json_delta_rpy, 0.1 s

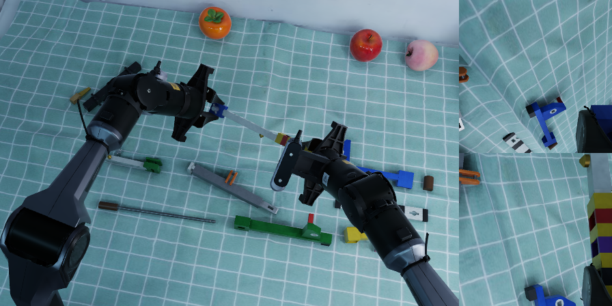R 378 -77 230, 62 31 -72, 78 -24 57, 18. L 456 104 200, 39 -50 -78, 78 -27 56, 23. Camera -5 3 1022, 41 6 -91, 15 -99 0

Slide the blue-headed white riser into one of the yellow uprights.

{"right": {"position": {"x": -0.1, "y": 0.3, "z": 0.0}, "grip": 0.00}, "left": {"rotation": {"roll": -0.5, "pitch": -0.4, "yaw": 0.1}, "grip": 0.00}}
